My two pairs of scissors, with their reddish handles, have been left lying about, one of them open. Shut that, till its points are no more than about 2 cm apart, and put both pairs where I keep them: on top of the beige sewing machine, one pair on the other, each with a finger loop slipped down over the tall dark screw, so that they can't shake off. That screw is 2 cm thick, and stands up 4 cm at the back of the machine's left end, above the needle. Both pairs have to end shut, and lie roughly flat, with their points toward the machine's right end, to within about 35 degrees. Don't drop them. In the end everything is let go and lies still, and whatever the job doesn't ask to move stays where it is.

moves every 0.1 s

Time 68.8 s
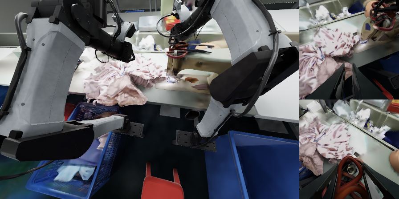C562 R523563374461573556584504554055 L470560341532576556587499451019

R502500498
R502501498499501502490
R501502498499502502490
R500506498498502503490
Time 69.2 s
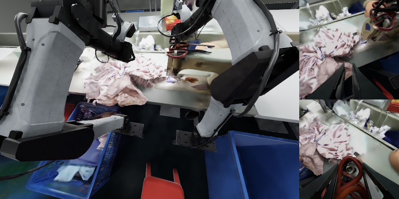C562 R524563374460573555584505553055 L470560341532576556587499451019

R500509497497502503490
R500507497498502503490
R500505497498502504490
R499505497498503504490
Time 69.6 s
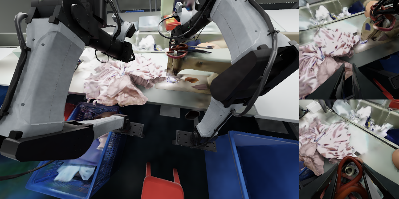C562 R524565374459574554585508553055 L470560341532576556587499451019

R500505495498502503490
R500508494497502503490
R499510493496502503490
R499510494496502502490
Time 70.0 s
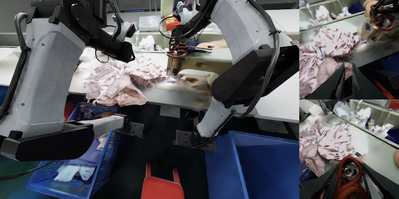C562 R524565375457572555585511552055 L470560341532576556587499451019

R499510494496502501490
R500510494497501500490
R500510494497501500490
R500510494497501500490
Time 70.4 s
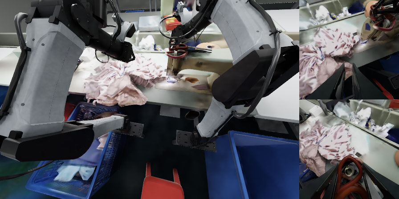C562 R524565374457571555585511552055 L470560341532576556587499451019

R500510494497501500490
R500510496496501500490
R500510496496501499490
R500509497497501499490
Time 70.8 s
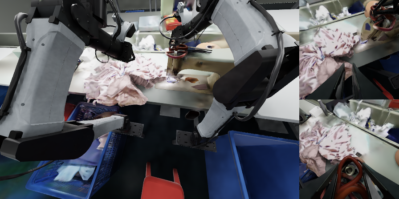C562 R524566374457571555585512551055 L470560341532576556587499451019

R500508498497501499490
R501506498
R501503500
R501503500
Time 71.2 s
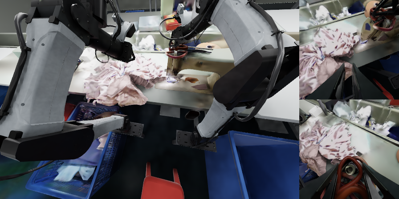C562 R524567374457572555586513550055 L470560341532576556587499451019

R501503500
R501503500
R501503500
R502502501
R501502501
R501502501
R501502501
R501502501
R501502501500500499514
R501501501
R501501501500500499507
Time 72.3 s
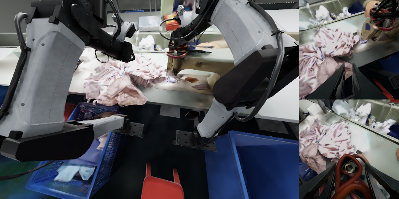C562 R524568373458573553586513549067 L470560341532576556587499451019

R500497503
R500497503
R499497503
R500491504
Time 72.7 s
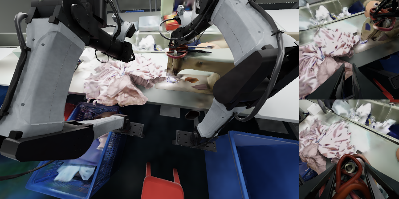C562 R525568373458574553586513549064 L470560341532576556587499451019

R501485505
R502477504
R502469504505500501500
R503459496508503501500
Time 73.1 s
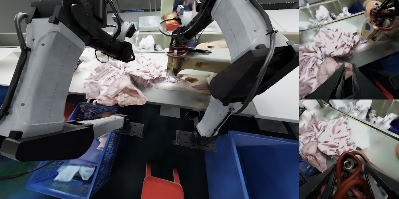C562 R526567371461578549587513548063 L470560341532576556587499451019

R505453489510505501500
R509453478510508501500
R511446467512511501500
R508448471512509502500
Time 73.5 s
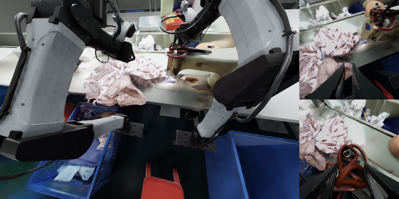C562 R530562365469579553591508541063 L470560341532576556587499451019

R509456469511511502500
R510469466508512502500
R509475470507511502500
R508468471510511502500
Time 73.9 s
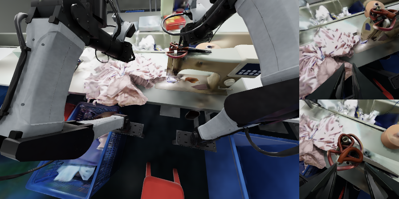C562 R535559355478580556595505531063 L470560341532576556587499451019

R507468473511510502500
R506470475511510502500
R505471479511509502500
R503473484510508503500
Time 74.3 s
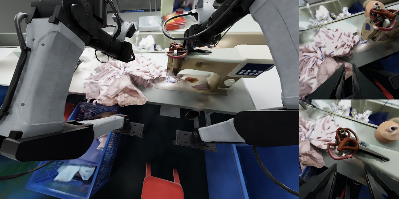C562 R538556347486579560597501523063 L470560341532576556587499451019

R502474487510506503500
R501475489509505504500
R500476489509504504500
R499476489509504504500
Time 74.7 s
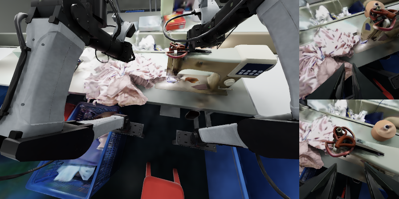C562 R540555344490578561598498518063 L470560341532576556587499451019

R498477488508503504500
R498477488508503504500
R498479490508502504500
R497479492508502505500
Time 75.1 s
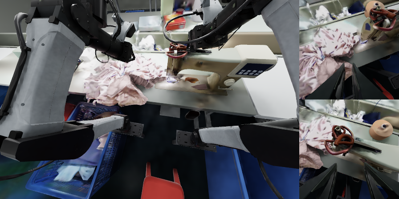C562 R541554342493578562599497515063 L470560341532576556587499451019

R496480495508501505500
R495480496507500505500
R494480496507500505500
R494479496508500505500
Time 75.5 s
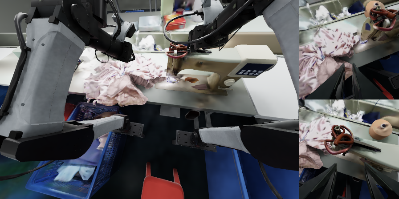C562 R541554341493578563599497514063 L470560341532576556587499451019

R495480497507500505500
R496484499506500504500
R497490501504499503500
R497494502502499502500
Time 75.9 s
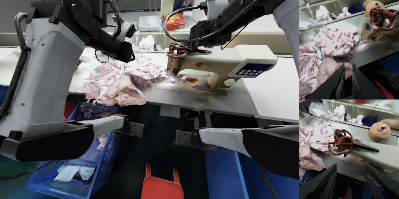C562 R540551340491574567599500514063 L470560341532576556587499451019

R498495501
R499497501
hold
hold
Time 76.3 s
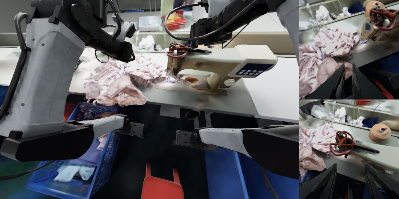C562 R539549340490573568599500514063 L470560341532576556587499451019

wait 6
L505501510502505497500
L510501521503509494500
L517504532504514491493
L523509536503519490493
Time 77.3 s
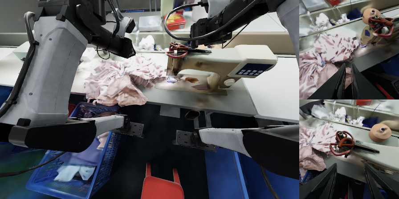C562 R539549340490573568599501514063 L472558349540571559584498446015

L521509526501517491500
L522509524501518490500
L524506529503519489500
L521506526503517490500
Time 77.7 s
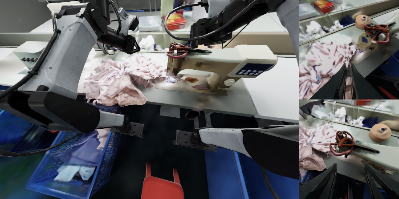C562 R539549340490573568599501514063 L477561360554565553574493434013

L522505527503518489495
L523499530505519488495
L521498526505517489500
L523502526505518489500
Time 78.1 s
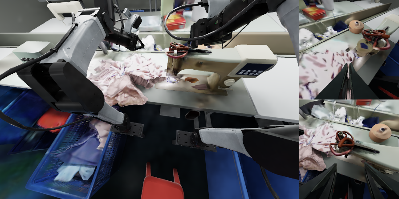C562 R539549340490573568599501514063 L483562370567557547563489423006

L525500528506519488500
L522499525505517489500
L524503524504518488494
L527501526506519487495
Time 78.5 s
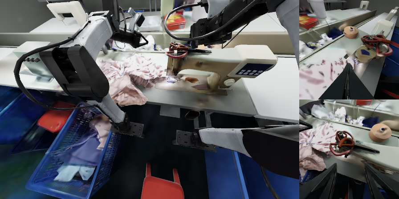C562 R539549340490573568599501514063 L489563380579547539549488414000

L524500521505517489500
L529505518504518489500
L535505519505520487500
L533504514504518489500
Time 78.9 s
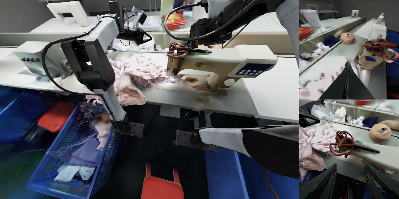C562 R539549340490573567599501514063 L495564389588537529535489407000

L539510508503519488500
L543508506505520487500
L538507502503518489500
L541511497500519489500
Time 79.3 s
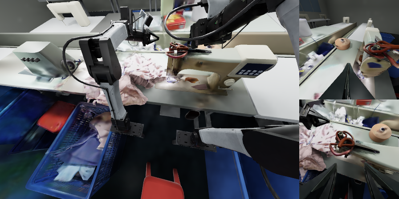C562 R539549340490573567599501514063 L506566393595526517519493402000

L543510497502519488500
L537508495501517490500
L538511490497516491500
L536509490498514492500
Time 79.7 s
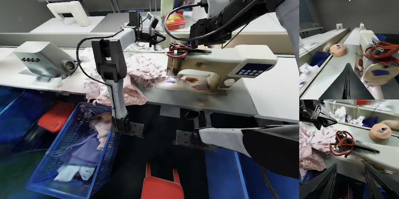C562 R539549340490573567599501514063 L516567393599516505505502400000

L531509489495512494500
L529514487492510496500
L526515490492508498500
L524517489491506499500
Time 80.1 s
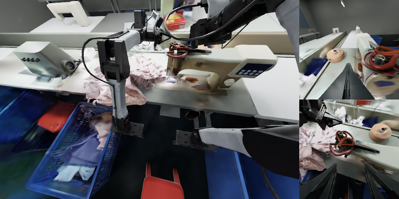C562 R539549340490573567599501514063 L524565391599511498498505400000

L522519490491505499500
L516520492491504500500
L514522493490503501500
L514520494492503501500
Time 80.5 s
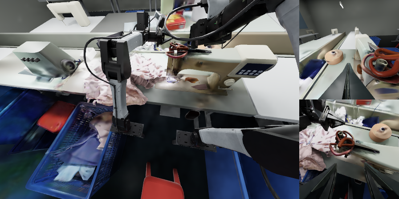C562 R539549340490573567599501514063 L527565390599509496496504400000

L516520493492503501500
L517521493492502502500
L516522494492502502500
L514521495493501502500
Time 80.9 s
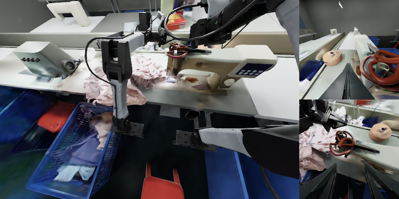C562 R539549340490573567599501514063 L530565389599509495494503400000

L511521497493501502500
L509521497493501502500
L508519497494501501500
L508519497494501501500
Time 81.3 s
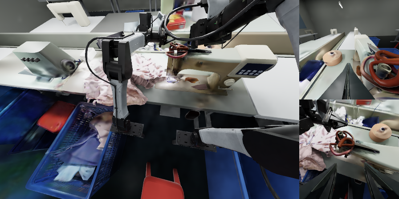C562 R539549340490573567599501514063 L531565389599509495495503400000

L508520497493502502500
L507515498494501502500
L504511499497501501500
L501505500
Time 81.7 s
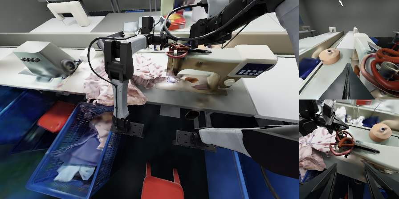C562 R539549340490573567599501514063 L532570388599510493494497400000

L500502500
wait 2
L499501496
L498501492
L498499492
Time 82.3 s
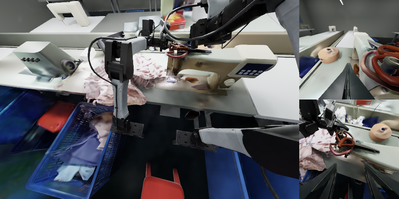C562 R539549340490573567599501514063 L532574387599511493494494400000

L498491491
L498484489504500499500
L498482489504500499500
L498477488505500498500
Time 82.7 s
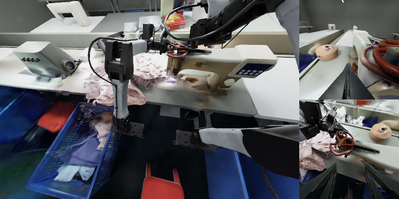C562 R539549340490573567599501514063 L532578386599512493494492401000

L498472488506500498500
L498472487505500498500
L498473487505500498500
L498475489505500498500
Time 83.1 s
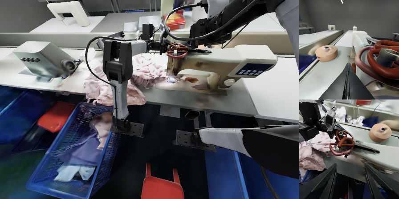C562 R539549340490573567599501514063 L532577384599511493493493400000

L498476491505500499500
L498476493505500499500
L498476494505500498500
L498474494506500498500
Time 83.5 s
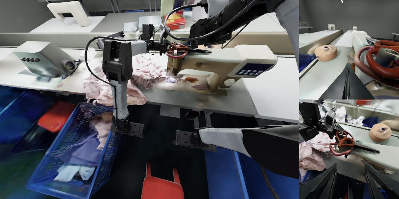C562 R539549340490573567599501514063 L532576384599511493493492401000

L498475494506500498500
L498479494505500499500
L499487496
L500493496
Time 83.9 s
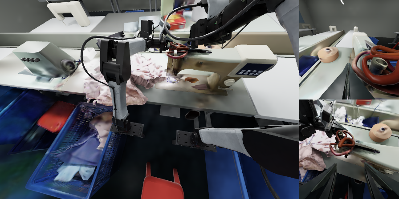C562 R539549340490573567599501514063 L531572383599511495496495400000

L500495496
L500495496
L500495496
L500495496
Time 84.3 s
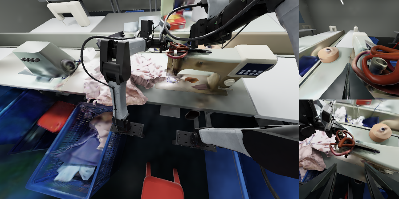C562 R539549340490573567599501514063 L531572383599512495496496400000

L500495496
L500495497
L500495497
L500495497
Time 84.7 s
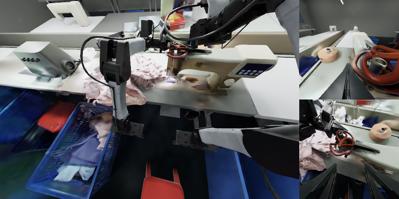C562 R539549340490573567599501514063 L531572383599512495496496400000

L500496497
L501496497
L501496497
L501497498
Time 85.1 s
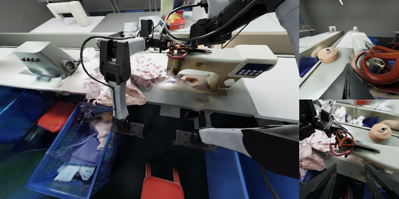C562 R539549340490573567599501514063 L531571383599511494494497400000

L501498498
L502500499
L502501499
L502501499
hold
hold
L502501499
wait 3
L501501499
L501501498
L501501496
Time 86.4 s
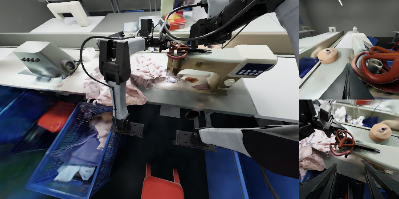C562 R539549340490573567599501514063 L531570383599510494494498400000

L500502495
L500504494
L500507494
L500507494497501500500
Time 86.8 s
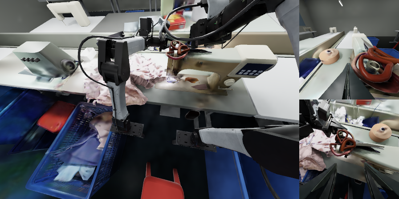C562 R539549340490573567599501514063 L531569382599510495495500400000

L501507494497501500500
L501508494496501501500
L501508494495502501500
L501508494495502501500
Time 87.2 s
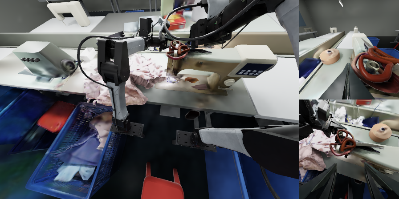C562 R539549340490573567599501514063 L531569382599510496496501400000

L501508495496502500500
L501508495496502500500
L501508495496502501500
L501508495496502501500
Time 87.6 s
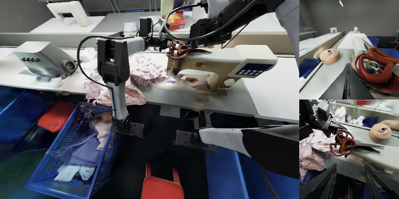C562 R539549340490573567599501514063 L531569382599510496496500400000

L501508495496502500500
L501508495497503500500
L501508495497503500500
L501507495497503500500
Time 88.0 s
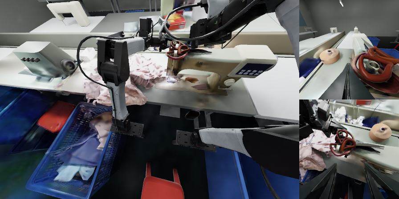C562 R539549340490573567599501514063 L531569382599510496496500400000

L501507495497503501500
L502509495496503501500
L502509495497503500500
L503509495497504499500
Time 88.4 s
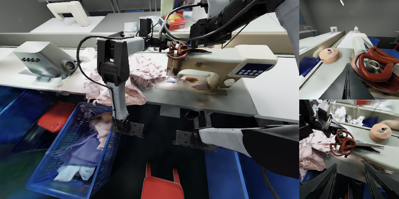C562 R539549340490573567599501514063 L530569382599511497497498400000

L503511495497504500500
L503513495496505500500
L504514496496505500500
L504515498495505500500
L505515500495505500500
L505514502495505500500
L505514505495505500500
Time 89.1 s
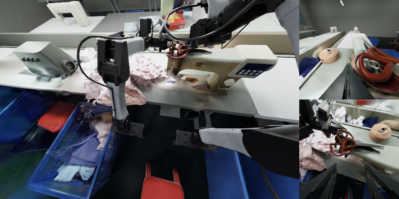C562 R539549340490573567599501514063 L530569382599511496496497400000

L506514507496505500500
L506513510497504500500
L505513513
L505513513
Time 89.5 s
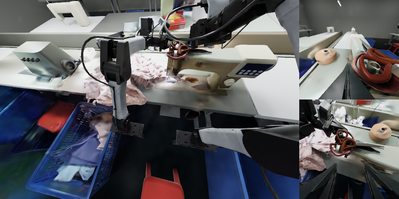C562 R539549340490573567599501514063 L531569382599509490491494401000

L504514513
L503514513
L503514513
L503514513
L503514513
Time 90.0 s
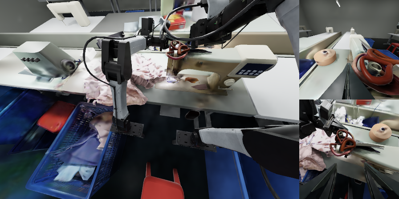C562 R539549340490573567599501514063 L532569382599509488488495401000

L501514513499497502500
L498512512499496502500
L496508512500495501500
L495504512501495501500
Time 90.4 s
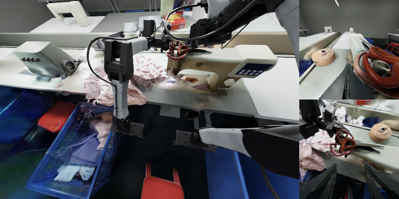C562 R539549340490573567599501514063 L534572382599509486487494401000

L494504511500495501500
L494504510499495502500
L496503508499495502500
L497502506500497501500
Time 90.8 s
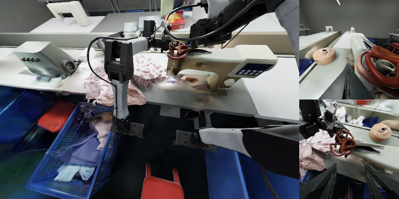C562 R539549340490573567599501514063 L534573383599510488489493401000

L497500505
L497500503
L497499503
L497499503
L497499503
L498499502
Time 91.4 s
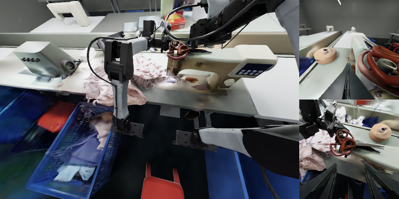C562 R539549340490573567599501514063 L534573384599510489490493401000

L499499501
hold
hold
L498493501501497503500
L497488501501495506500
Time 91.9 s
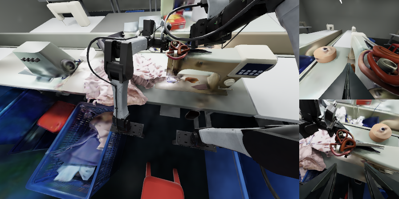C562 R539549340490573567599501514063 L533573384599513490492489401000

L495478503504492508500
L494468503508490509500
L493462502510489511500
L492456500511488512500
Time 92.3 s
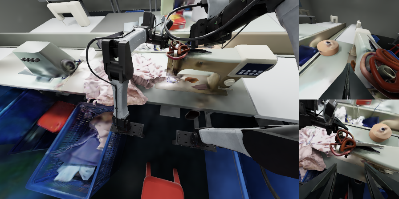C562 R539549340490573567599501514063 L531571386597526499503484401000

L491454495513488513500
L491456491512488514500
L492463487510489513500
L495471486509491511500
